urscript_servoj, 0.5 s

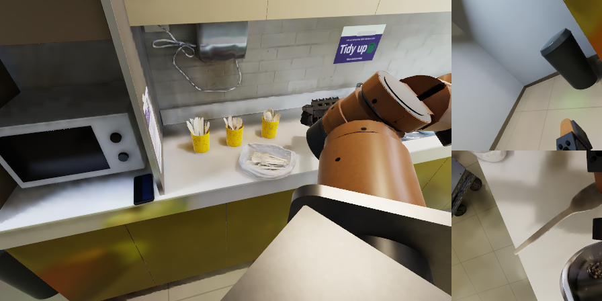R joints 33 -48 96 88 -46 -69 -45, 424 -997 119, 2 0 -100, 7 100 1, 6, tips -95 -85 137, -82 -93 137, -51 -99 132, -37 -90 43, -19 -109 35. L joints -83 -73 -134 34 -72 -84 40, 565 510 -243, 86 31 -41, 31 -95 -8, 151, tips -95 46 167, -183 208 116, -160 232 111, -37 91 43, -19 109 34. Torso joints 606. Base. Head -45 38. Camera 77 -41 686, 56 -55 -61, -70 -71 -1
servoj([0.5757, -0.8307, 1.6672, 1.5273, -0.8064, -1.2023, -0.7914]) # right
rq_move(245) # right
set_thumb([-0.095, -0.085, 0.137]) # right
set_index([-0.082, -0.093, 0.137]) # right
set_middle([-0.051, -0.099, 0.132]) # right
set_ring([-0.037, -0.090, 0.043]) # right
set_little([-0.019, -0.109, 0.035]) # right
servoj([-1.4550, -1.2771, -2.3336, 0.5955, -1.2630, -1.4722, 0.6994]) # left
rq_move(0) # left
set_thumb([-0.095, 0.046, 0.167]) # left
set_index([-0.183, 0.208, 0.116]) # left
set_middle([-0.160, 0.232, 0.111]) # left
set_ring([-0.037, 0.091, 0.043]) # left
set_little([-0.019, 0.109, 0.034]) # left
set_torso([0.606])
set_base([0.000, 0.000, 0.0000])
set_head([-0.7852, 0.6621])

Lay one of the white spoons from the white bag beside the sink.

servoj([0.6422, -0.8319, 1.6781, 1.4623, -0.8063, -1.1540, -0.8213]) # right
rq_move(246) # right
set_thumb([-0.095, -0.085, 0.136]) # right
set_index([-0.082, -0.094, 0.137]) # right
set_little([-0.019, -0.109, 0.034]) # right
set_thumb([-0.094, 0.046, 0.167]) # left
set_middle([-0.159, 0.231, 0.111]) # left
set_base([0.000, 0.000, 0.0002])
set_head([-0.7823, 0.6620])
